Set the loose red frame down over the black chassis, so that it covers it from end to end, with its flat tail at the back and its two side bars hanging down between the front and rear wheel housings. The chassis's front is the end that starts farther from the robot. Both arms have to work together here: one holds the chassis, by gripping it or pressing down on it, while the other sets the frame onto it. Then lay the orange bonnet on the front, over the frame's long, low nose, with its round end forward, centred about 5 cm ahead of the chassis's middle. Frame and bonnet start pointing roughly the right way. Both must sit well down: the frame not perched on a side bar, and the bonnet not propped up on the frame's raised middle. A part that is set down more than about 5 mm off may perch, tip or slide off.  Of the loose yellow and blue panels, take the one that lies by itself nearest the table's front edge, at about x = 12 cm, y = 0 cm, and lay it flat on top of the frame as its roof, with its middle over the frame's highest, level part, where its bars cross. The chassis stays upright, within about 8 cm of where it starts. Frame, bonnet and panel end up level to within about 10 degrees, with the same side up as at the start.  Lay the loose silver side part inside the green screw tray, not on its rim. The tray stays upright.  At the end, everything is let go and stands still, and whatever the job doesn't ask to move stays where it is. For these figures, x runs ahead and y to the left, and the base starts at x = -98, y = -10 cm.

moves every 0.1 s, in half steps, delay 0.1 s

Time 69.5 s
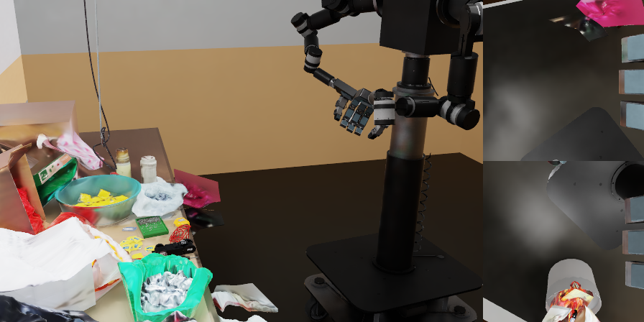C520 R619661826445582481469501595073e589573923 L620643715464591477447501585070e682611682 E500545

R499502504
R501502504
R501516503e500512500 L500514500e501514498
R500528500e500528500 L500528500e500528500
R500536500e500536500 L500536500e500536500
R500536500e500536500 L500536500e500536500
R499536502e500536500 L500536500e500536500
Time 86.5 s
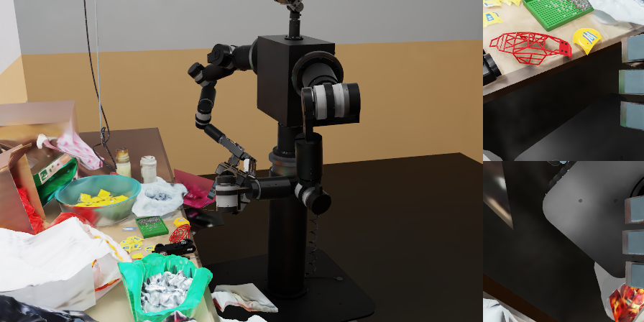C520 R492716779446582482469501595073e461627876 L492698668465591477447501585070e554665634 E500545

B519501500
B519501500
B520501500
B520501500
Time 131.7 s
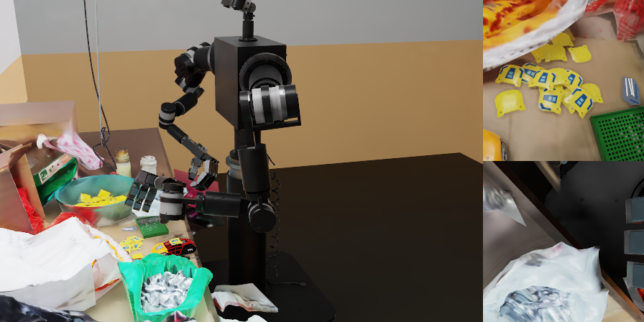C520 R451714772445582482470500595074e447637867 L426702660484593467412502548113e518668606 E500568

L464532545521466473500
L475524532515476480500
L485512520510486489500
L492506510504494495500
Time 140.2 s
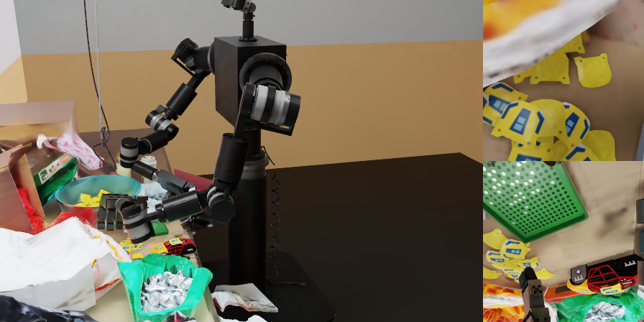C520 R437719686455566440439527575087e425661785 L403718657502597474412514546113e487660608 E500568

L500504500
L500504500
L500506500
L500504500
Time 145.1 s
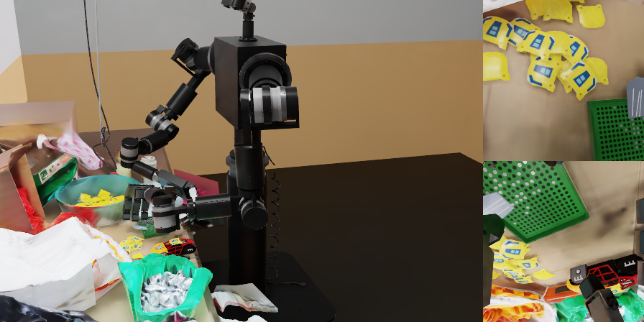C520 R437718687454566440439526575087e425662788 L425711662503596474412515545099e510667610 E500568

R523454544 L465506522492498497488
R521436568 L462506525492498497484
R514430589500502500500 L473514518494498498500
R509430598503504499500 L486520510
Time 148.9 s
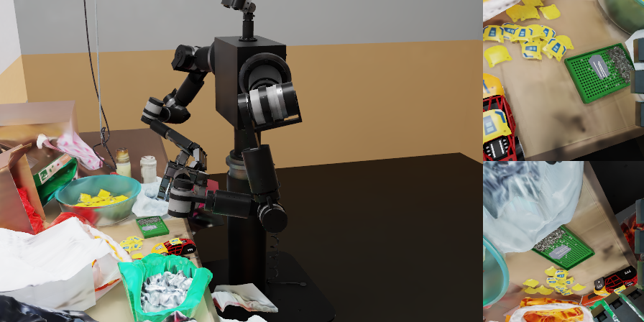C520 R441693732446575462461518590087e432657838 L452692660478595478429500570085e526669600 E500568

hold
hold
hold
hold
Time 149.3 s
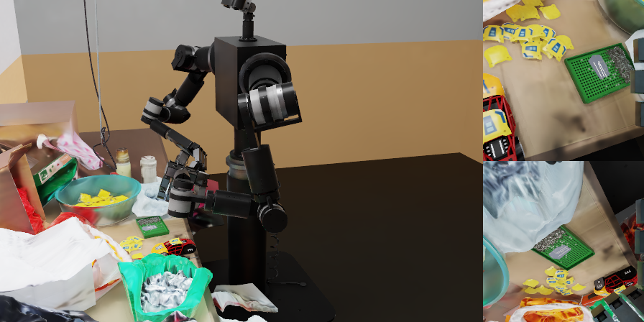C520 R441693732446575462461518590087e432657838 L452692660478595478429500570085e526669600 E500568

hold
hold
hold
hold
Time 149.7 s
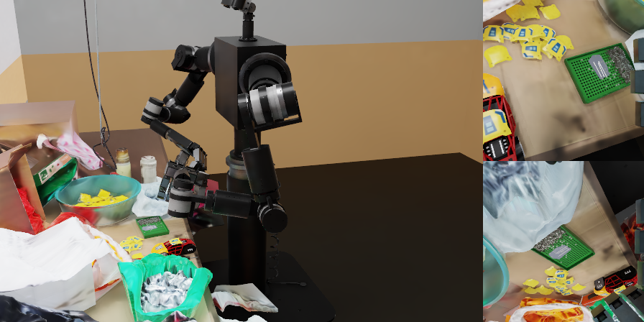C520 R441693732446575462461518590087e432657838 L452692660478595478429500570085e526669600 E500568

done
